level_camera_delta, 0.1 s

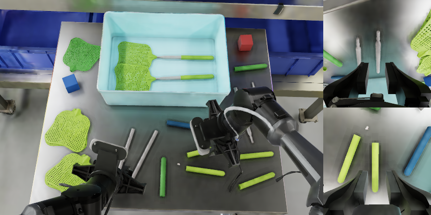R 145 802 263, -22 97 -5, -26 -1 96, 28. L -75 802 203, 15 85 51, -96 0 28, 28. Camera 842, 3 91 41, 100 -3 0

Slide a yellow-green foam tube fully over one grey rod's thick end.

R502511498499500499499 L497511499500499501499
